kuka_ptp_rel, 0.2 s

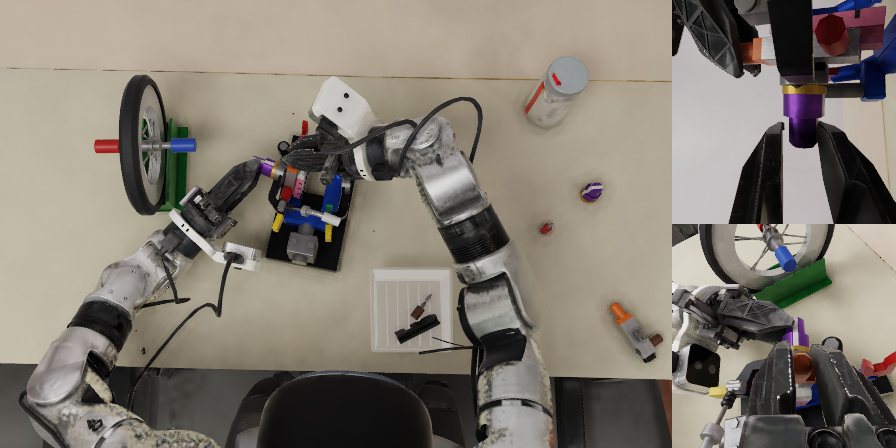R joints -72 -15 23 29 24 52 54, 354 68 133, 10 86 -51, 91 -28 -30, 12. L joints -32 54 -46 24 45 -22 46, 350 118 93, 74 -65 17, 19 -3 -98, 15. Camera 72 8 938, 25 1 -97, 5 -100 0

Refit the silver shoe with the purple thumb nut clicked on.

R: PTP_REL {A1 0.21, A2 -0.05, A3 -0.15, A4 -0.11, A5 0.16, A6 0.08, A7 -0.02}
R: GRIP(0.0)
L: PTP_REL {A1 -0.10, A2 0.47, A3 0.02, A4 -0.49, A5 -0.87, A6 -0.40, A7 -1.03}
L: GRIP(0.0)
